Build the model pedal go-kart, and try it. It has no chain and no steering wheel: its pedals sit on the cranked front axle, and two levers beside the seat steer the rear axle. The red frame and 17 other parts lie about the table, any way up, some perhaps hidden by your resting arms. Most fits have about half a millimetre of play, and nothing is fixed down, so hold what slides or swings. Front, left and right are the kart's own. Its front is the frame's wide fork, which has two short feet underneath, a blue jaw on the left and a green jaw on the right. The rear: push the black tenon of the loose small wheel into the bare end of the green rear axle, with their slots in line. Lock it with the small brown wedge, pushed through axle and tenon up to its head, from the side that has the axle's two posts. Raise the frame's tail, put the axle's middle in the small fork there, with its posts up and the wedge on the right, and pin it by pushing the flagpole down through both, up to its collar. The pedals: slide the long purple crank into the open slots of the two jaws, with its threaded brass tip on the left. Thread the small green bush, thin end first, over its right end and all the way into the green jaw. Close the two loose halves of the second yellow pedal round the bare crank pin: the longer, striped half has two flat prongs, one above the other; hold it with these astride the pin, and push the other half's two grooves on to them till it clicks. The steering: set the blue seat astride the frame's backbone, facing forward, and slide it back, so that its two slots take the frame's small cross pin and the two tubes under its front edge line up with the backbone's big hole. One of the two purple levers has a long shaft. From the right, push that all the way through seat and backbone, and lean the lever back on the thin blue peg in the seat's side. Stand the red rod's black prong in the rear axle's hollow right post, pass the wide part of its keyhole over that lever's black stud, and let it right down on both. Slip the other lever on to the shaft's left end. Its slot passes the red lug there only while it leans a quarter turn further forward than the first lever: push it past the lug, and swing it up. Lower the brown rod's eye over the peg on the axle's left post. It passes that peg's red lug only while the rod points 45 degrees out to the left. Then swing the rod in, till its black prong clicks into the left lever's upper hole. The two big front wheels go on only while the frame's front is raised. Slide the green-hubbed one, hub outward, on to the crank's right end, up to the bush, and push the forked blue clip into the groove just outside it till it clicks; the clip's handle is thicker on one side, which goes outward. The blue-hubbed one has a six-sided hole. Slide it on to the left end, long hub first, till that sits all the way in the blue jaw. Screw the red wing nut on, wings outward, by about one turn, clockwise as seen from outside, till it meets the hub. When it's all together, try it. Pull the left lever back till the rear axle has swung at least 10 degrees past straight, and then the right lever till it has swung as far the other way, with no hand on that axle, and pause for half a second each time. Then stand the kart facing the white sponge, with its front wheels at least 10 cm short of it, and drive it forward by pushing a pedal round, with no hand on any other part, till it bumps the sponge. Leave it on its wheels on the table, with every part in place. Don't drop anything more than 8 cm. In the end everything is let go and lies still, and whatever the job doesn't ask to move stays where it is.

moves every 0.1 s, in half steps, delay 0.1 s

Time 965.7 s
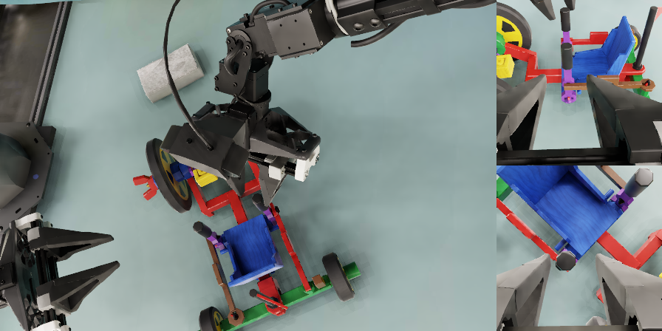C563 R465646301477584451409500542033 L422635285591525534535499406029

R507514493
R507516493
R508516495
R508514495
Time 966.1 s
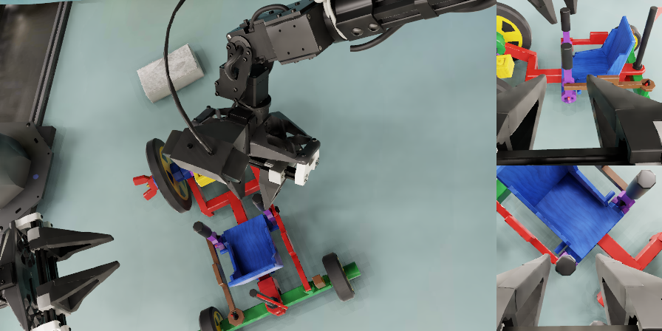C563 R464647301477584451409500543033 L422635285591525534535499406029

R508510497
R508508497
R508508497
R506506499
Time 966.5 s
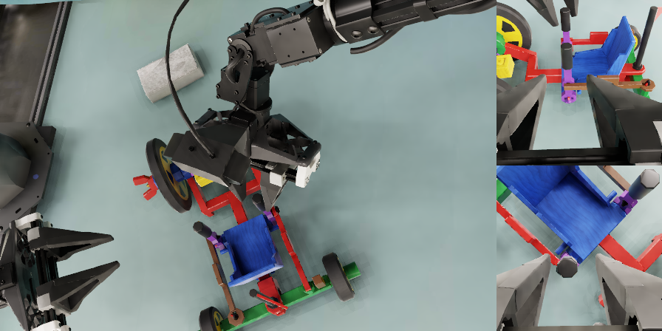C563 R464648300478584451409501542033 L422635285591525534535499406029

R506506499
R506504499
R504504500
R504504500
R506504499
R506504499
R504504500
R506504499
R506504499
R504504500
R502502500
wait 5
R504502500
R504502500
R504502500
hold
hold
R502500500500500500473
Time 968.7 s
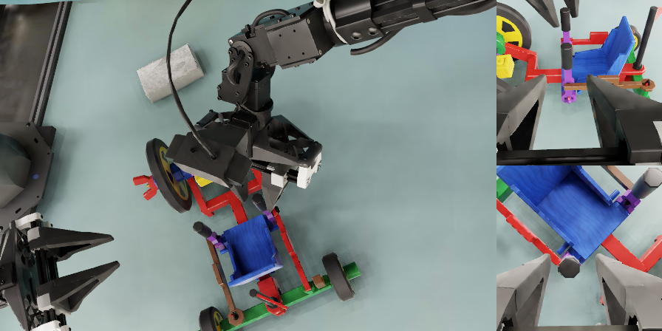C563 R465649300478584451409501542033 L422635285591525534535499406029

R502500500500500500473
R502500500500500500486
R502500500500500500493
R502500500500500500494
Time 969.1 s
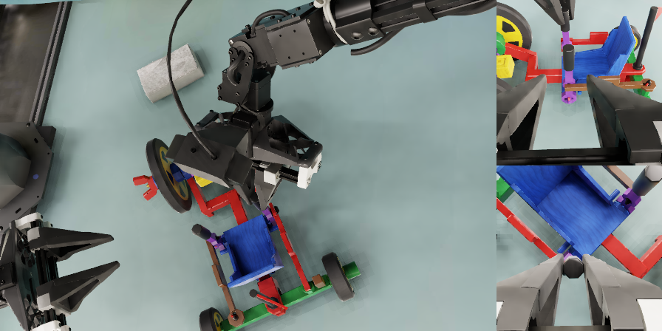C563 R465649300478584450409501542013 L422635285591525534535499406029

R502498500500500500494
R502498500
R501502494510500505490
R501504486521500508490
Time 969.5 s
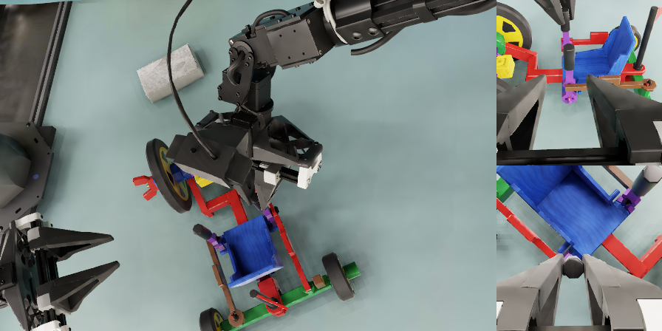C563 R465649300478584451409501542013 L422635285591525534535499406029

R504504480527500512490
R506506477529500512490
R506508479531500509490
R506508479531500509490
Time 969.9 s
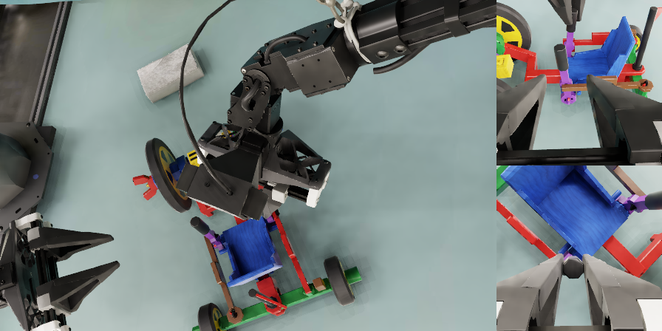C563 R466649297472589464410489541013 L422635285591525534535499406029

R506508481531500511490
R506510481531500511490
R505510484527500510490
R505510488525500508490
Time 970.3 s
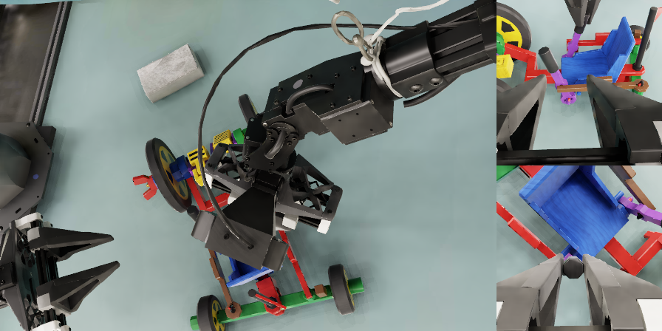C563 R467650293467592481411476539013 L422635285591525534535499406029

R503510492521500506490
R503510492521500508490
R503510492521500508490
R503510492521498506490
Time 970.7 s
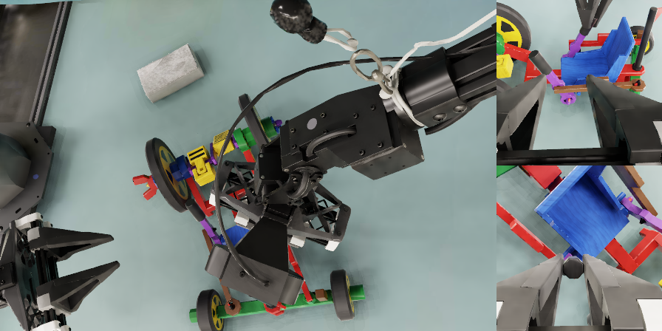C563 R468651291463592493412467535013 L422635285591525534535499406029

R502508496512498505490
R500504500506500503490
R500504502
hold
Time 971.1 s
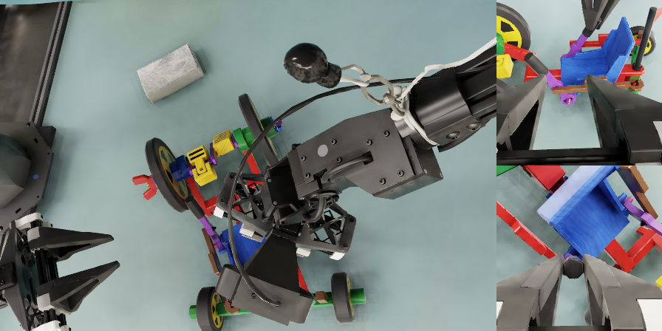C563 R468652290460592499413463532013 L422635285591525534535499406029

R500504502
hold
hold
hold
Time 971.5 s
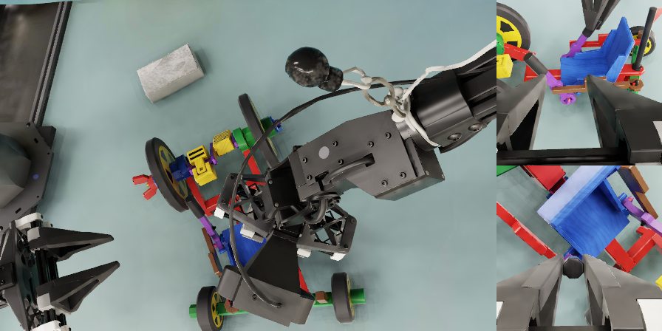C563 R468652290460592499413462532013 L422635285591525534535499406029

hold
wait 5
R495498506490500497490
R491496513481500494490
R490492521475502490490
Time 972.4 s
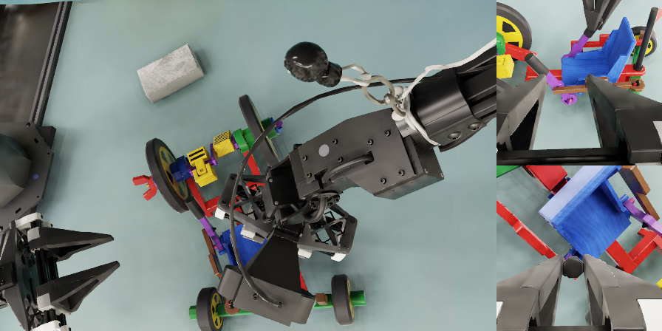C563 R468652290461592496412464532013 L422635285591525534535499406029

R488492525473504488490
R488492523471504488490
R488494523471504488490
R488494523471504488490
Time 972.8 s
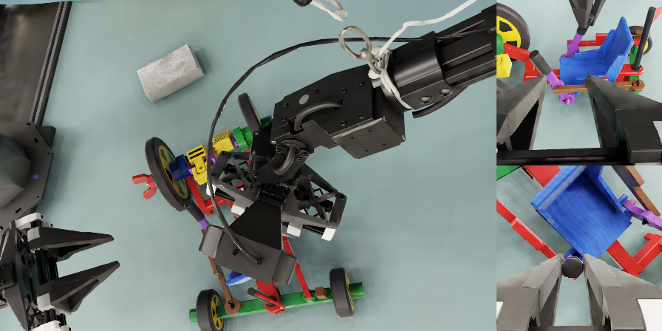C563 R467651293467592482411475537013 L422635285591525534535499406029

R490496523471502488490
R490496523471502488490
R490498523471502488490
R491500517481502492490
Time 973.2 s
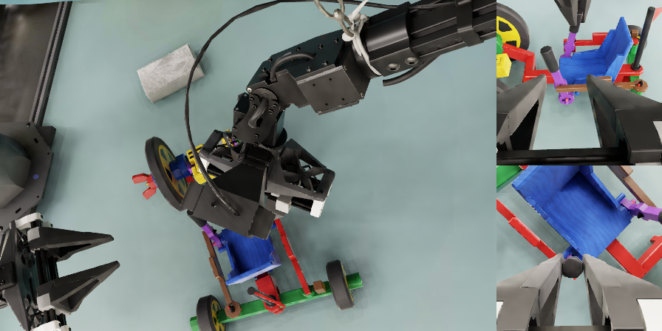C563 R466649296472590466409487541013 L422635285591525534535499406029

R491500517481502494490
R491502517481502492490
R491502517481502492490
R491504517481500492490
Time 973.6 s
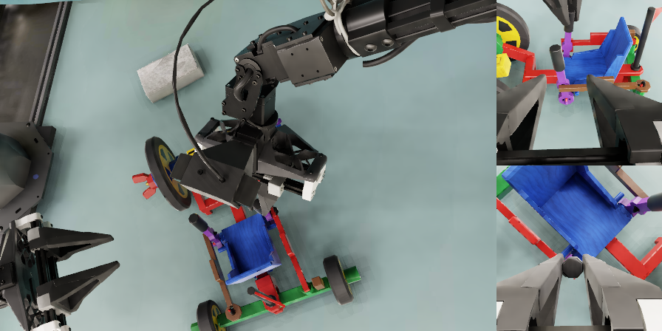C563 R465649299476587457409496542013 L422635285591525534535499406029

R491502517479500492490
R491504517481500494490
R495504510490500495490
R495504506
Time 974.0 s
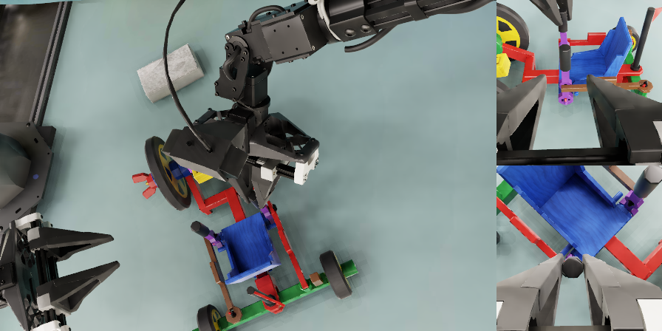C563 R464649301480582447409505542013 L422635285591525534535499406029

R496504504
R496504504
R498504504
R498504504
R498504504
R498504504
R497504506
R498504504
R498504504
R496504504
R496504504
R497504506
R496504504
R496504504498500500518
R496504504498500500518
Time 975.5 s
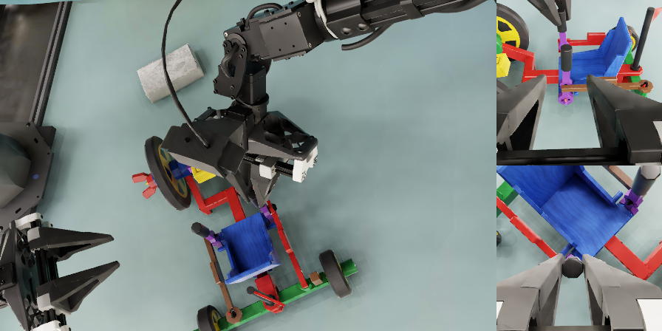C563 R464649301480582447409505542015 L422635285591525534535499406029

R499494508500500500514
R501482508
R501474510
R499470514
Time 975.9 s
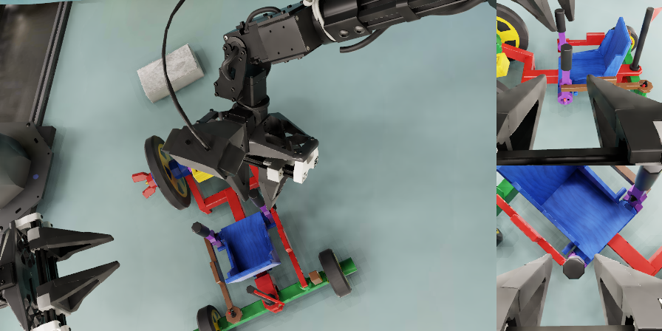C563 R465650301482583447410507542030 L422635285591525534535499406029

R500456522501500506500
R498444528501500508500
R499436534501500508500
R501438532501500508500
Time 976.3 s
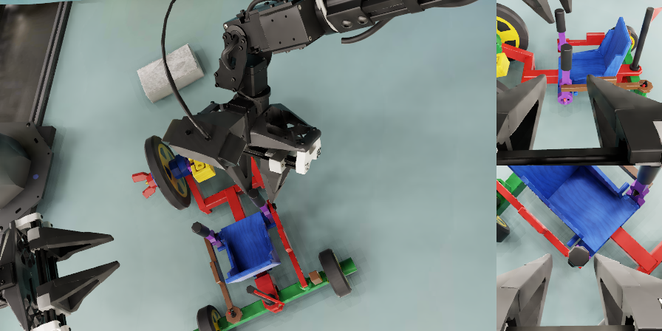C563 R466647303483583447409508542030 L422635285591525534535499406029

R498450524501502508500
R495464514501502506500
R493470511501500506500
R493472509501500508500
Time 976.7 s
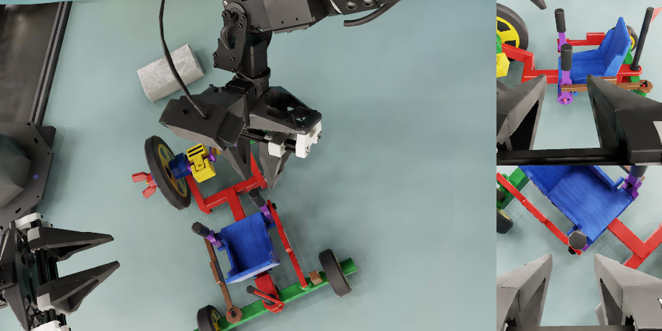C563 R467644306483583447410508542030 L422635285591525534535499406029

R493474509501500508500
R493474509501500508500
R493474509501500506500
R493474509501500506500
R493476509501500506500
R493476509501500508500
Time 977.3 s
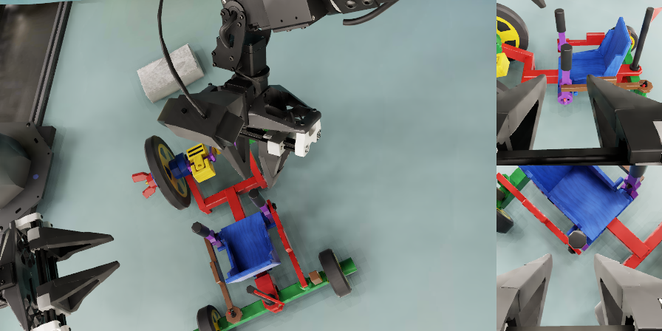C563 R467643306483583447410508542030 L422635285591525534535499406029

R493476509501500508500
R493476509501500508500
R495476506501500506500
R495476506501500506500
R499474512500500504500
R504474518500502500500
R492470529502512500500
R479466538502522500500
R467474541502532500510
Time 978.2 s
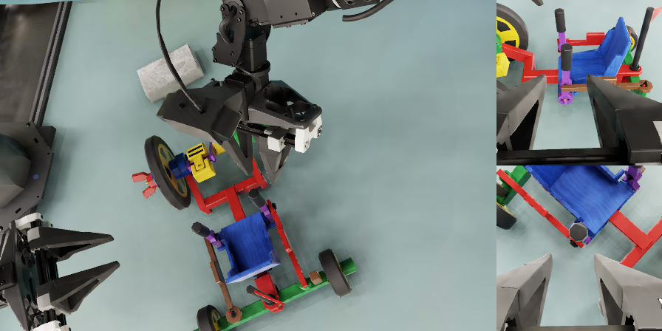C563 R467642308483584448412511546030 L422635285591525534535499406029

R459484542502536500510
R455492542502538500519
R455496542502538498514
R456496544500540500521
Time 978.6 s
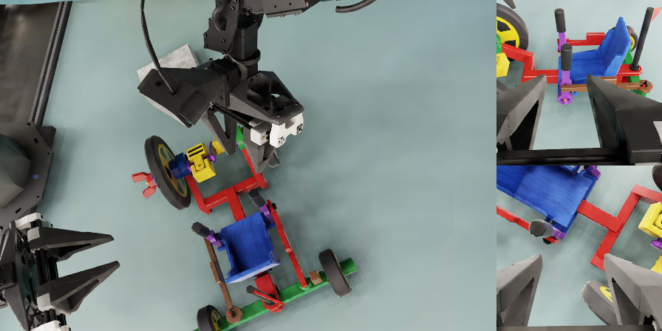C563 R462642313476585453425514565049 L422635285591525534535499406029

R455496542500540500515
R456496544498540500509
R456494544498540500500
R458492544498538502500
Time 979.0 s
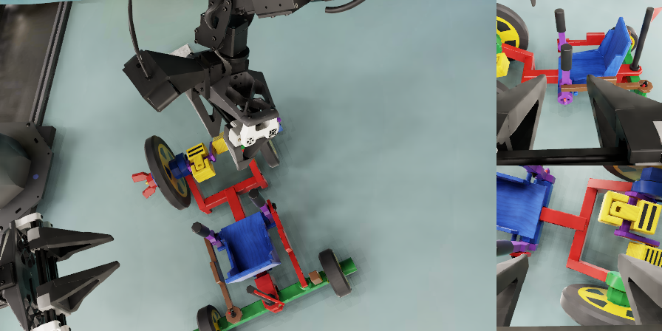C563 R455644319468585459444518581067 L422635285591525534535499406029

R459492542498536502500
R471490533500522504500
R474494522501514506500
R475496518501512506500
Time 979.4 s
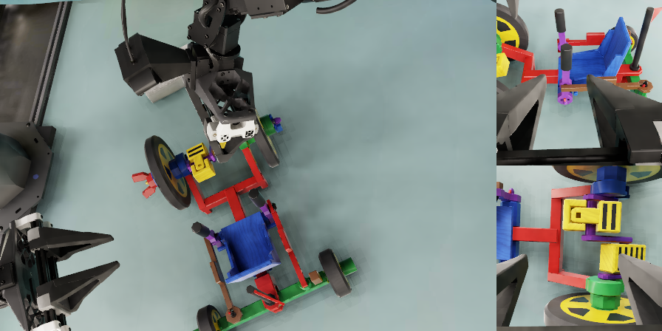C563 R450646323462586464461520590067 L422635285591525534535499406029

R475500514500512504500
R477494512498508504500
R479494510501504506500
R482494506501502506500
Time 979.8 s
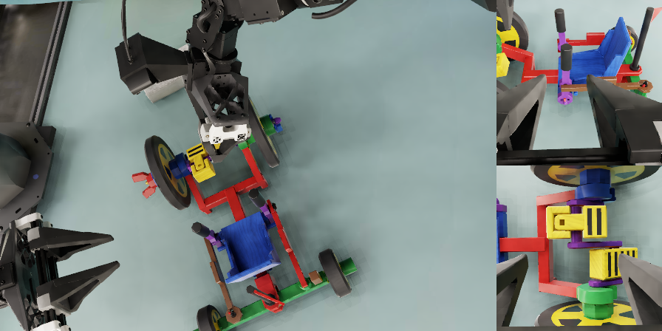C563 R448649325461585466467521592067 L422635285591525534535499406029

R482494502501500506500
R484496497
R486490497503498506500
R486486497503498506500
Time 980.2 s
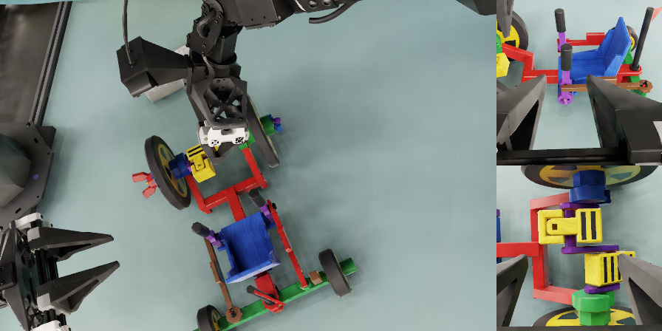C563 R447651325460585467468521592067 L422635285591525534535499406029

R488484499
R490482501
R490480501
R490480501
R490480501
R490480501
R490480501501498506500
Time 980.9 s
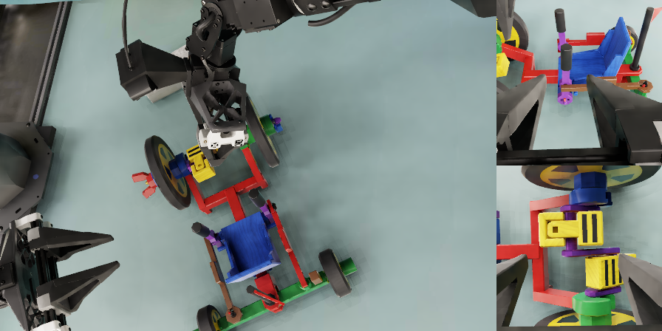C563 R446651324460585467468521592067 L422635285591525534535499406029

R492484501
R496488500
R496488500
R496490500
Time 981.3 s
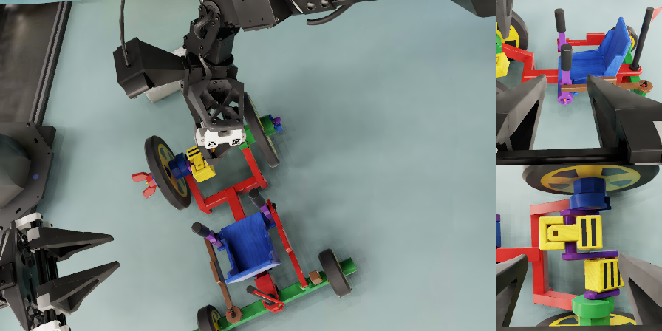C563 R446651324459585467467520592067 L422635285591525534535499406029

R496490500
R496488500
R498492500
R498494502
R498494502
R498494502
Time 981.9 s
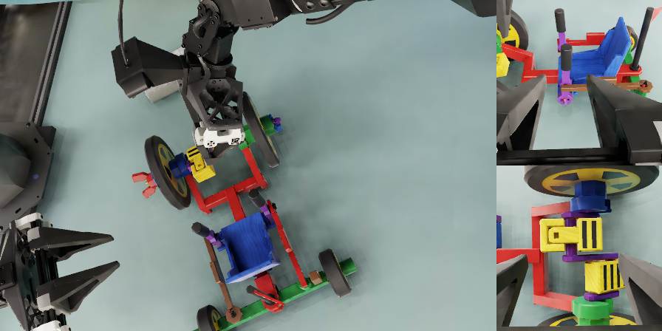C563 R445650324459585467467520592067 L422635285591525534535499406029

R500494502
R500496502
R500494502
R500496502
R498494502
R498494502
R500496502
R500496502
R500496502
R496504496
R491512493
R487520487500500504500
R487528483
R491534485
R495536486
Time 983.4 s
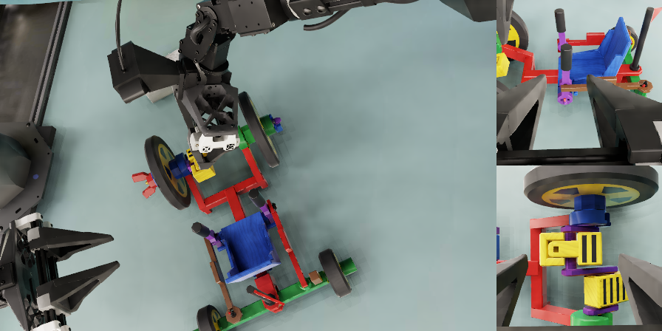C563 R442651323456583467466518592067 L422635285591525534535499406029

R499530490
R499526490
R497526492
R497528490
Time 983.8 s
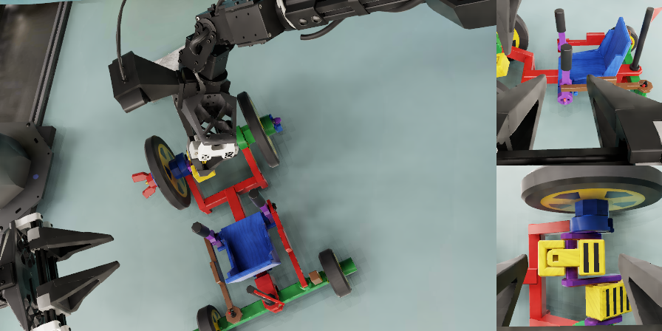C563 R441654322456583467466519592067 L422635285591525534535499406029

R497524492
R495518492
R497518494
R496516494
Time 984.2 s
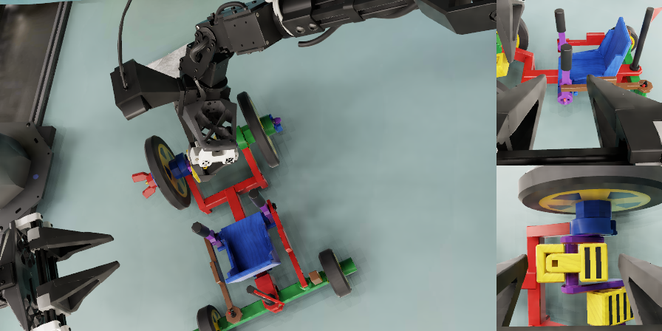C563 R441656321456584467466519592067 L422635285591525534535499406029

R498514496
R499510494
R498508496
R500510496
R500510498
R500508498
R500508498
R500508498
R500508498
R500506498
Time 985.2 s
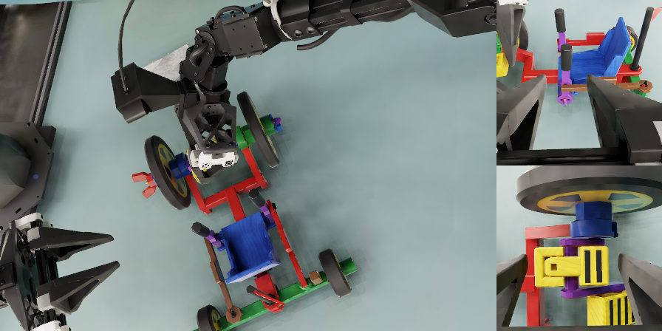C563 R440658321457584467466519592067 L422635285591525534535499406029

R500504498
hold
R500502500500500500473
R500500500500502500473
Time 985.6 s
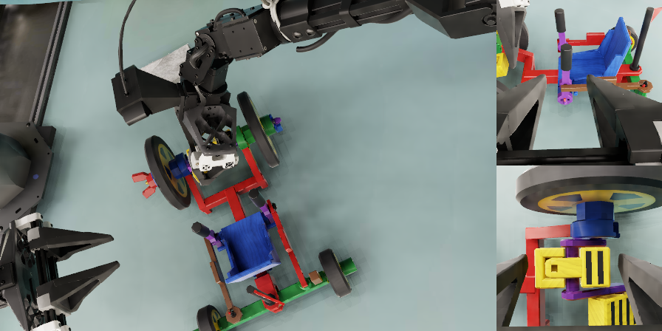C563 R440658320457584467466519592056 L422635285591525534535499406029

R500500498500500500484
R500500500500500500490
R500500500500500500490
R500500500500500500490
hold
R499500506
R495500512
R494500521502500500490
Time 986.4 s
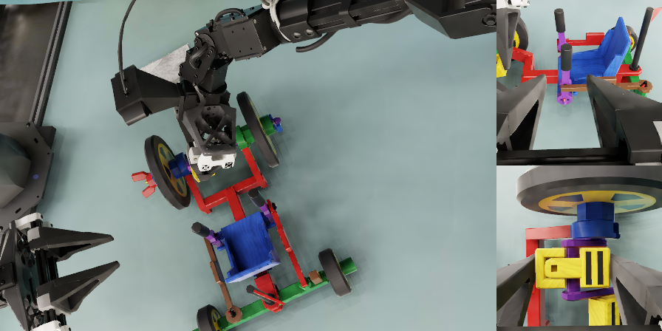C563 R440658320457584466466519592050 L422635285591525534535499406029

R492498527
R493496533504502500490
R491494539
R490496543
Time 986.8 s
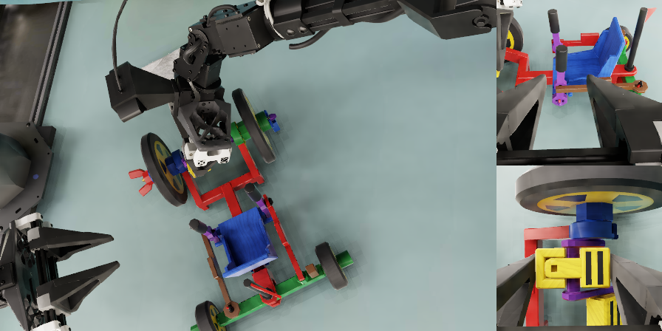C563 R438658323457584467465518592050 L422635285591525534535499406029

R490496545502504500490
R490496547
R490498547504504500490
R490498549
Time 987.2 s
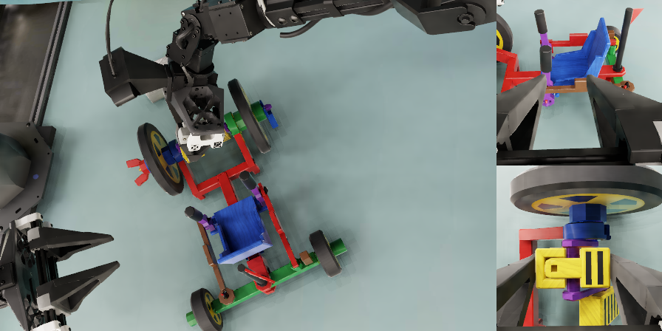C563 R436657329457585469465516592050 L422635285591525534535499406029

R490498549504502500490
R490500549
R490502551502504500490
R490502551502504502490
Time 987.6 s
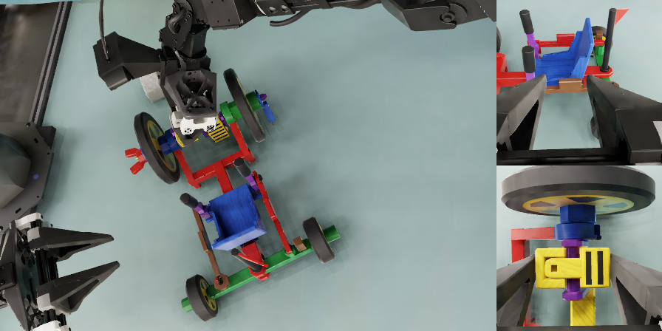C563 R434657335457585471465514593050 L422635285591525534535499406029

R490504549
R492506549504502500490
R492506549
R494506547504502500490
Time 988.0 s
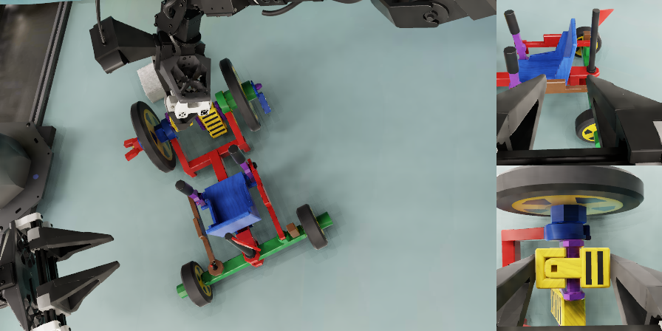C563 R431657342456585472466513593050 L422635285591525534535499406029

R494506545
R495508541
R497508538502502500490
R499506530
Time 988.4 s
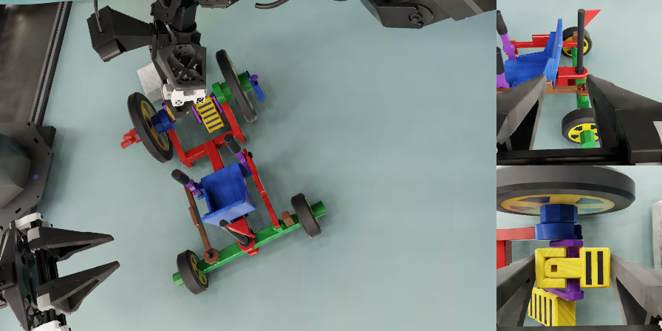C563 R429658348455585473466511593050 L422635285591525534535499406029

R500506528
R502506526502502498490
R502504526
R502506524502502500490
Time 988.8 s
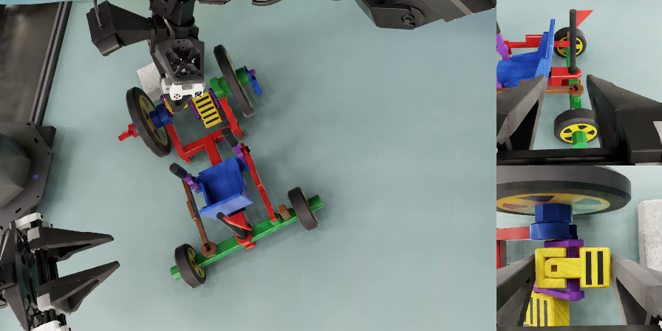C563 R428659351455586474466510593050 L422635285591525534535499406029

R502506526
R502504522
R504502518
R505502514
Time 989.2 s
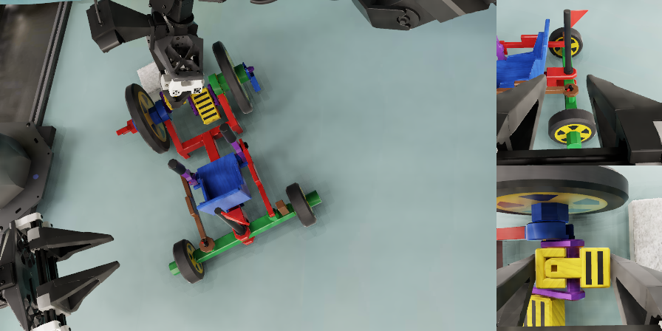C563 R427659353455586475466510594050 L422635285591525534535499406029

R507502511
R507500511
R507500511
R507500511
R507500511
R507500511
R505500512
R505500510
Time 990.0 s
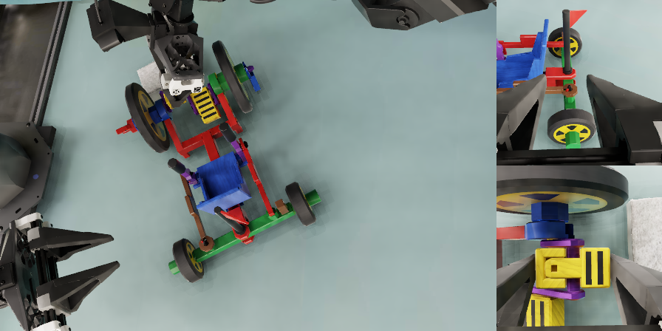C563 R427659353455586475466509594051 L422635285591525534535499406029

R504500506
hold
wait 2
R500502504
R496506504
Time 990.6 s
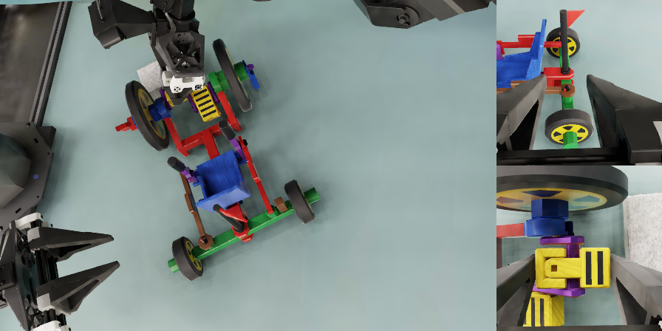C563 R428659354455586475467509594051 L422635285591525534535499406029

R497506508
R495506512498500498490
R493504515
R495506514
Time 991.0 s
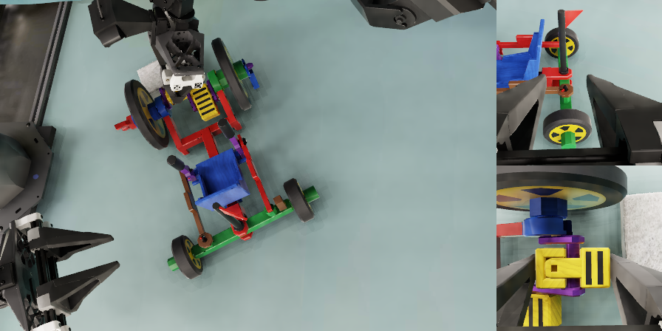C563 R427660355455586475466510594051 L422635285591525534535499406029

R495506514498502498490
R493506515
R493506515496502498490
R495504514
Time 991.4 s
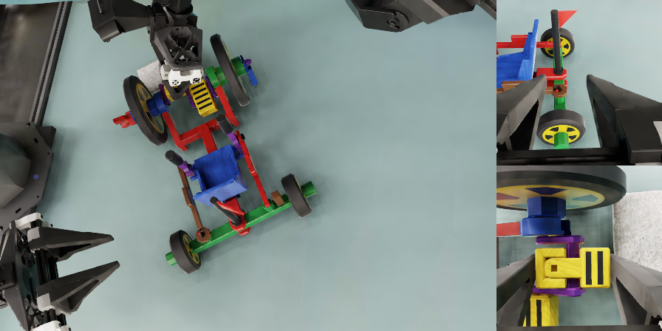C563 R427661357456586474467511594051 L422635285591525534535499406029

R495504510
R495504510
R497502506
hold
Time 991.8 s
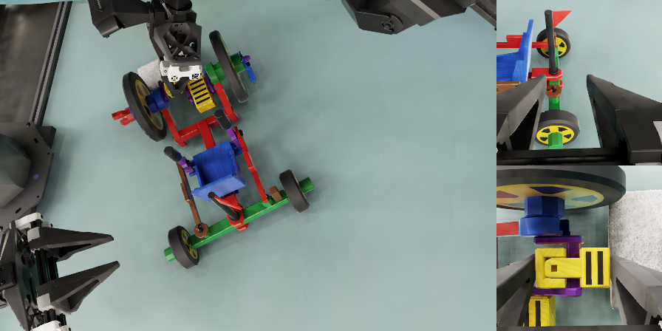C563 R426661359456586473467512594051 L422635285591525534535499406029

hold
hold
hold
hold
hold
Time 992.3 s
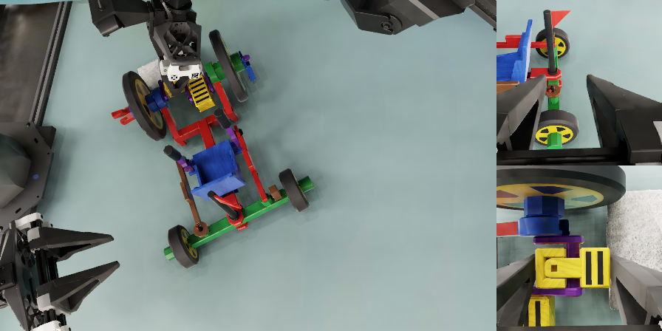C563 R426661359456586473467513594051 L422635285591525534535499406029

hold
hold
R498500500498500498514
R500500500500500498513
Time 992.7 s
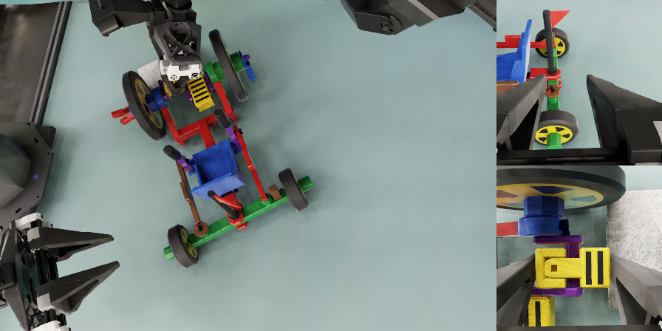C563 R426661360456586473467513594052 L422635285591525534535499406029

R502492500500500500509
R502482500
R504478500
R504472500
